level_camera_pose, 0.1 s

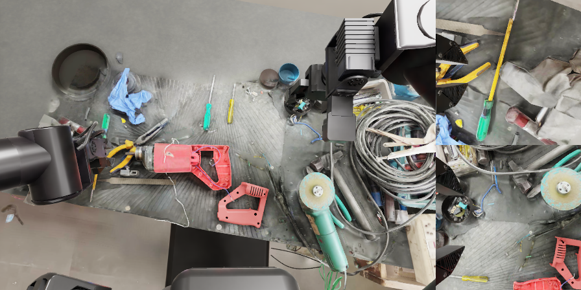R 212 652 222, 0 100 0, -100 0 8, 70. L -309 799 134, -6 99 14, -15 -15 98, 27. Camera 866, 0 98 19, 100 0 0
R553663305500600500400500508070 L423700283494599514485485598027

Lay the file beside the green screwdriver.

R553663306500600500400500508070 L422700273498600506494494600027
